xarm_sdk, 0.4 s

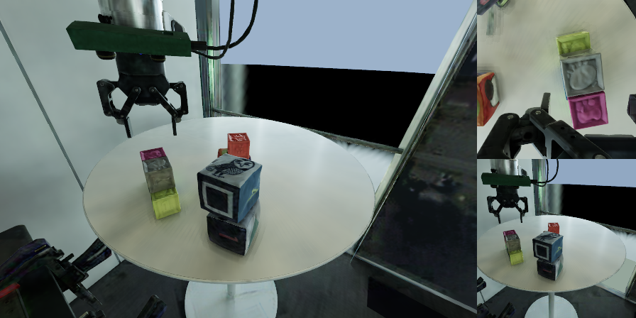R 431 -19 176, -4 1 -100, -80 61 4, 79. Camera 237 -361 324, 72 48 -49, 57 -82 3
arm.set_servo_cartesian([430.8, -18.8, 176.4, 177.8, -0.7, -127.2])
arm.set_gripper_position(769)

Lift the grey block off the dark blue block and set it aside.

arm.set_servo_cartesian([424.0, -18.3, 125.1, 180.0, 0.2, -114.2])
arm.set_gripper_position(772)
